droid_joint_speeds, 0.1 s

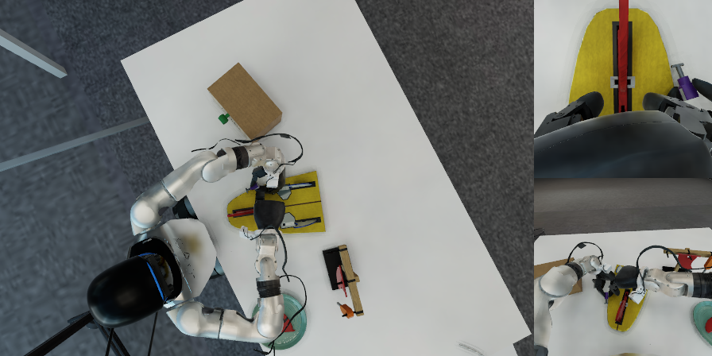R joints -72 -45 88 -14 -4 9 7, 258 19 80, -25 9 -97, 27 96 2, 39, tips -24 59 122, -25 112 123, -53 48 55. L joints -74 26 -118 60 -56 -25 -56, 270 99 49, -92 -6 -38, 30 -72 -62, 16, tips 23 70 120, 27 103 117, 58 47 55. Camera 298 64 1049, 2 4 -100, 92 -40 0

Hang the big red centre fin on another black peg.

[0.15, 0.09, 0.11, 0.04, -0.15, 0.07, -0.14, 0.63, 0.000, 0.000, 0.000, 0.000, 0.000, 0.000, 0.000, 0.000, 0.000, -0.02, 0.02, -0.01, -0.06, 0.02, -0.02, 0.02, 1.00, 0.000, 0.000, 0.000, 0.000, 0.000, 0.000, 0.000, 0.000, 0.000]
